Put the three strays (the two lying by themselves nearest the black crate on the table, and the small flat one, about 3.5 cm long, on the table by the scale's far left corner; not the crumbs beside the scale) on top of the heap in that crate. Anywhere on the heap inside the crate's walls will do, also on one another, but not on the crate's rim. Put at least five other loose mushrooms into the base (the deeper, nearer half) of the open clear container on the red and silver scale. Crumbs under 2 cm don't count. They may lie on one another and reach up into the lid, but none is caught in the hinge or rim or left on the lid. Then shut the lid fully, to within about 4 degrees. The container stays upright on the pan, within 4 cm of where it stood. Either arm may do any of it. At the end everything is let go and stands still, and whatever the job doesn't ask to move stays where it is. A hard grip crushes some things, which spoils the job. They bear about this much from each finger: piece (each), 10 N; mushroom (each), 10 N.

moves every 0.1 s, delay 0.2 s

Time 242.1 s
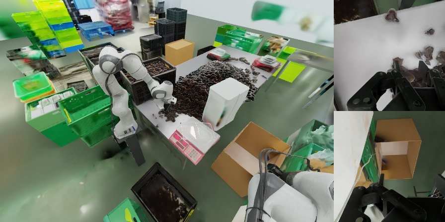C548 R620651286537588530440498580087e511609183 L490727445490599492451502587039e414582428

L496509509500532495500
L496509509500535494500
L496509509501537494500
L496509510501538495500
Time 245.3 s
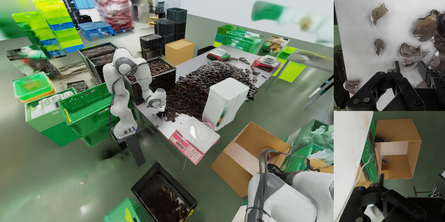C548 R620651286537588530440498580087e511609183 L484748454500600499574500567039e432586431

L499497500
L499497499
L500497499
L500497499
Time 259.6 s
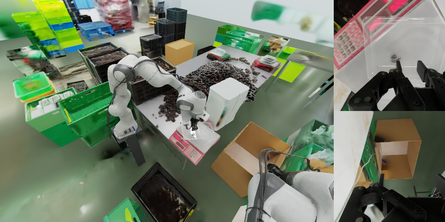C548 R620651286537588530440498580087e511609183 L545706393502600500492500600034e440589418

L436509562499468499500
L436514561499466498500
L437518560500464498500
L438521559500463498500
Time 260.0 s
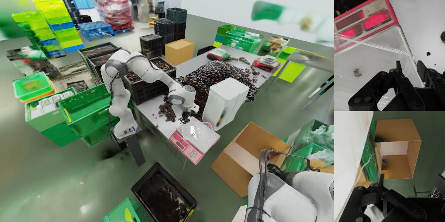C548 R620651286537588530440498580087e511609183 L531708409499600500470499595034e429584422

L440522558500463497500
L441522558501464497500
L442522558501465497500
L445520557501467498500
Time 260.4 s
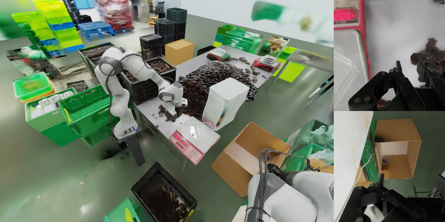C548 R620651286537588530440498580087e511609183 L512717430499600500435499576034e418582425

L447519556502470498500
L453517551502474498500
L459515546502478498500
L467512538502483498500
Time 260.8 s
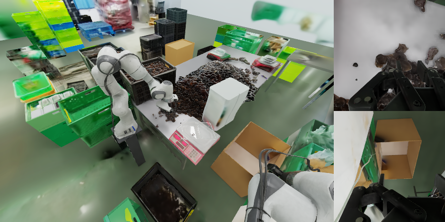C548 R620651286537588530440498580087e511609183 L495725448499600499414500551034e412582427

L473510533502486499500
L482506525502490499500
L488504519502493499500
L495501512503495499500
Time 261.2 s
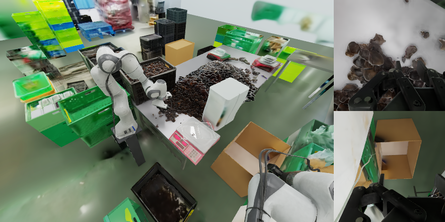C548 R620651286537588530440498580087e511609183 L484730459500600499407500536034e410582428

L498500508503497499500
L500499506502498499500
L501498505
L502498505
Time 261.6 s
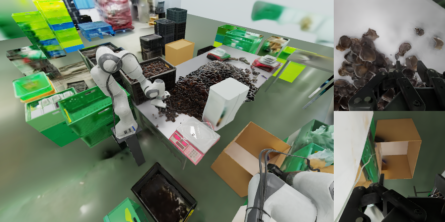C548 R620651286537588530440498580087e511609183 L481731461500600499405500532034e409582428

L502498505
L501498504
L501499503
L500499502
hold
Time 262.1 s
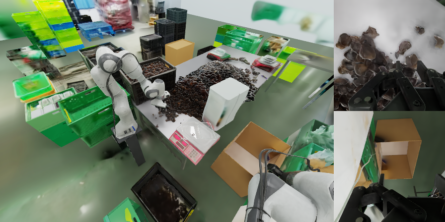C548 R620651286537588530440498580087e511609183 L481730462501600500405501531034e409582428

hold
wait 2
L499506497500500500505
L498512494500500500505
L497521491
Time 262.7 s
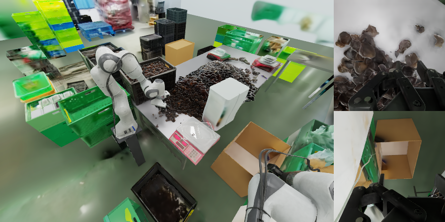C548 R620651286537588530440498580087e511609183 L482730463501600501405501531034e409582428

L497529489
L498534490
L500536491
L502534494
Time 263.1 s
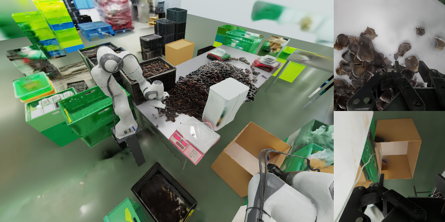C548 R620651286537588530440498580087e511609183 L480734462503600501405502531039e412582429

L503532495
L503528497
L504525499
L505521500
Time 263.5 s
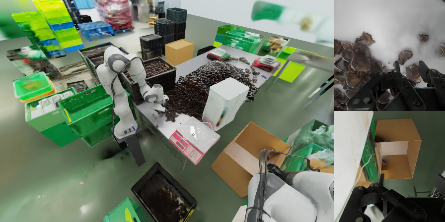C548 R620651286537588530440498580087e511609183 L479741460502600501405502530039e421583432

L506518500
L506514500
L506511500
L506508501
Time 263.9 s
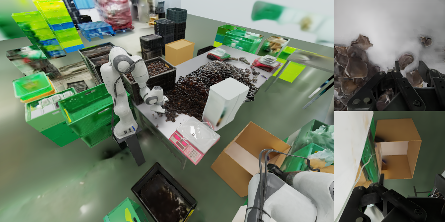C548 R620651286537588530440498580087e511609183 L479745460502600501404502529039e427584433

L506507501
L505507501
L504507500
L503506499
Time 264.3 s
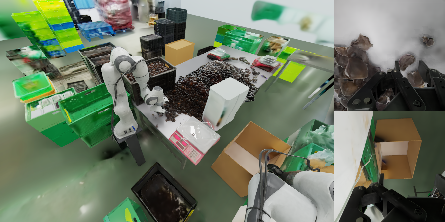C548 R620651286537588530440498580087e511609183 L480746460502600501405502530039e429585434

L502504499
hold
hold
hold
